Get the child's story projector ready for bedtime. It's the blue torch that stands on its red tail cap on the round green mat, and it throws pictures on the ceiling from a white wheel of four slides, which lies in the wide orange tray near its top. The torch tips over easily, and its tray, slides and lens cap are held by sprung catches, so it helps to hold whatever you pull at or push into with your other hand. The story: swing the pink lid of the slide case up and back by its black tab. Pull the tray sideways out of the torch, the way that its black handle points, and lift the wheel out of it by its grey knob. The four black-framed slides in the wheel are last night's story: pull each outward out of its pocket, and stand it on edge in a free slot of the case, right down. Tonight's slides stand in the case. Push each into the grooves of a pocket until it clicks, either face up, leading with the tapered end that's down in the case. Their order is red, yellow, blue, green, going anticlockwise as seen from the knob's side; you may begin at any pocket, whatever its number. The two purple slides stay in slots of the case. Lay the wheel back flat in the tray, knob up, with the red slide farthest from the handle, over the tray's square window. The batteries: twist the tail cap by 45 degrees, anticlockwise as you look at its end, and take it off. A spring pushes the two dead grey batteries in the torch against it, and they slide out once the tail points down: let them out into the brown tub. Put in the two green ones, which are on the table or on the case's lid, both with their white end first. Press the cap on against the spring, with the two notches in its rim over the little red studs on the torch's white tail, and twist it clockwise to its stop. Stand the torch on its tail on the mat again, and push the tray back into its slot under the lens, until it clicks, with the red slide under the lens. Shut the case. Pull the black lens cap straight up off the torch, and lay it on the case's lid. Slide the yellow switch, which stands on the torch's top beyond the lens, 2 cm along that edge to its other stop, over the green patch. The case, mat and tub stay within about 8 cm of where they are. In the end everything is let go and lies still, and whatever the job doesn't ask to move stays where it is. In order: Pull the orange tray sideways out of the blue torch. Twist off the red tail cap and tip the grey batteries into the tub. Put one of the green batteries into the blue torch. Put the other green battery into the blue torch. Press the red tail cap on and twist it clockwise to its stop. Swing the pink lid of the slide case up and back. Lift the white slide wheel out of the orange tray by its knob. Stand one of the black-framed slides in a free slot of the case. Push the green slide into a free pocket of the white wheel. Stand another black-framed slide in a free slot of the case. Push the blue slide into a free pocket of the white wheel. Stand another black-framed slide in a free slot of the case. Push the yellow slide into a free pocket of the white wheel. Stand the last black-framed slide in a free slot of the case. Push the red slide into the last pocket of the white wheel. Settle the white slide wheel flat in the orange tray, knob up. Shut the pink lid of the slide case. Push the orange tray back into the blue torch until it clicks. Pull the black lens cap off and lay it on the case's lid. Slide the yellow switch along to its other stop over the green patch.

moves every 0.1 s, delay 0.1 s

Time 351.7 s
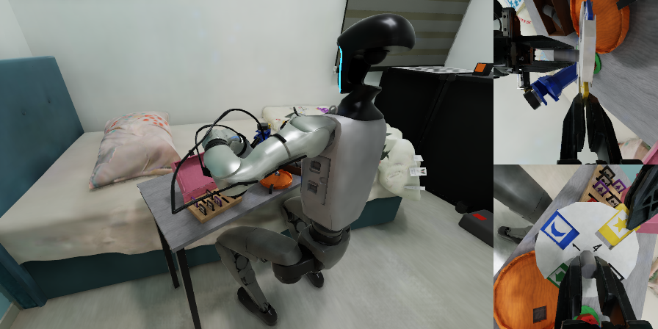C529 R517590417439563452421449533015e589573442 L506584413544558568440576475004e490556340

L504502501
L504501501
R499499498 L505502501
L504502501
L504501502
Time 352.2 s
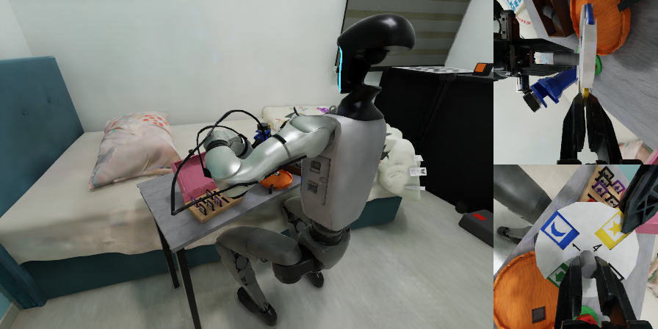C529 R517590417438562452422448533015e589573442 L507584413544558568439575475004e490556341

L503502502
L504502502
L504501502
L504501502
L504500501
